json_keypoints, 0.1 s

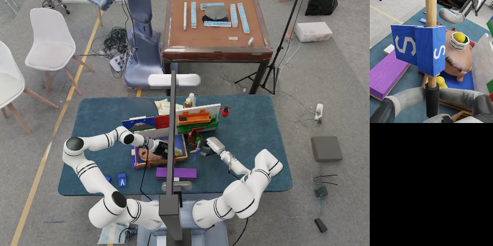R 358 -120 156, -8 88 -48, 89 28 36, 15, tips 3 99 117, -12 115 148, -15 79 83, -30 81 74, -49 81 77. L 312 -3 244, -17 -98 5, 40 -12 -91, 61, tips 8 83 133, 26 136 148, 27 71 84, 38 80 72, 51 86 60. Camera -151 -24 1290, 52 -2 -85, -4 -100 0
{"right": {"points": [367.9, -225.0, 213.6, 342.4, -124.7, 150.3, 373.4, -115.1, 162.7], "thumb": [2.8, 99.2, 117.2], "index": [-12.4, 114.5, 148.5], "middle": [-14.5, 78.8, 83.1], "ring": [-30.3, 81.0, 73.9], "little": [-49.2, 80.9, 76.7]}, "left": {"points": [332.7, 115.2, 238.0, 328.2, -7.7, 207.4, 296.1, 2.0, 281.4], "thumb": [7.6, 82.7, 133.3], "index": [25.7, 135.8, 147.9], "middle": [27.4, 71.3, 84.4], "ring": [37.9, 79.5, 71.9], "little": [51.2, 85.9, 59.6]}}

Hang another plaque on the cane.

{"right": {"points": [367.8, -224.9, 213.7, 348.9, -122.7, 152.9, 366.7, -117.1, 160.0], "thumb": [2.8, 99.1, 117.4], "index": [-12.4, 114.2, 148.4], "ring": [-30.3, 80.9, 74.1], "little": [-49.3, 80.9, 76.9]}, "left": {"points": [324.1, 137.4, 261.9, 323.8, 20.9, 208.4, 291.4, 17.3, 292.7], "middle": [27.3, 71.3, 84.2], "ring": [38.0, 79.5, 72.0]}}
